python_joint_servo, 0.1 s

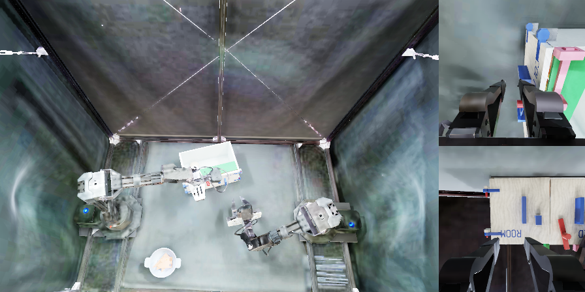R joints 22 20 31 -75 81 141, 60 -91 121, 93 27 -26, -28 96 0, 29. L joints 15 5 12 0 63 -1, 109 82 136, 5 -17 -98, 96 27 0, 16. Camera -238 6 1242, 46 0 -89, 2 -100 2
right.servo_j([0.388, 0.344, 0.539, -1.317, 1.419, 2.466])
right.gripper.move(0.029)
left.servo_j([0.265, 0.083, 0.212, -0.004, 1.096, -0.015])
left.gripper.move(0.016)

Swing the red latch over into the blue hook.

right.servo_j([0.417, 0.312, 0.549, -1.311, 1.452, 2.450])
right.gripper.move(0.030)
